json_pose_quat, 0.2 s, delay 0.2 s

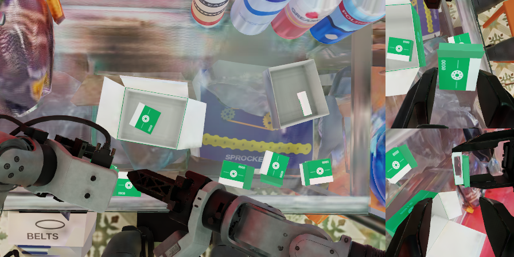R 238 36 124, 24 80 -55, 33 46 82, 44. L 242 105 97, -17 -46 -87, -95 31 2, 38. Camera 301 3 699, 1 -5 -100, 3 -100 5
{"right": {"position": [0.238, 0.036, 0.124], "rotation": [0.023, 0.206, 0.855, 0.476], "gripper": 0.044}, "left": {"position": [0.242, 0.105, 0.097], "rotation": [0.208, 0.569, -0.783, 0.139], "gripper": 0.038}}

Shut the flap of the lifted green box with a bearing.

{"right": {"position": [0.231, 0.044, 0.122], "rotation": [-0.042, 0.092, 0.862, 0.496]}, "left": {"position": [0.244, 0.103, 0.102], "rotation": [0.209, 0.569, -0.781, 0.149], "gripper": 0.027}}
